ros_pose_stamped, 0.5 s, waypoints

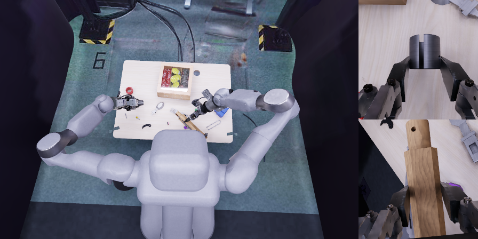R 363 -38 102, -24 62 -74, 61 -50 -61, 40. L 480 288 67, 37 -47 -80, -93 -15 -35, 36. Camera -40 0 1374, 30 1 -95, 4 -100 0
right_pose: {position: {x: 0.3627, y: -0.0376, z: 0.1021}, orientation: {x: -0.865, y: -0.351, z: -0.007, w: 0.358}}
right_gripper: {position: 0.0398}
left_pose: {position: {x: 0.4800, y: 0.2880, z: 0.0669}, orientation: {x: 0.689, y: -0.652, z: 0.313, w: 0.045}}
left_gripper: {position: 0.0359}

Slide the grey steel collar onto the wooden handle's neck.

right_pose: {position: {x: 0.3628, y: -0.0384, z: 0.1020}, orientation: {x: -0.852, y: -0.368, z: 0.013, w: 0.371}}
right_gripper: {position: 0.0000}
left_pose: {position: {x: 0.4704, y: 0.2343, z: 0.0931}, orientation: {x: 0.596, y: -0.710, z: 0.375, w: 0.016}}
left_gripper: {position: 0.0000}
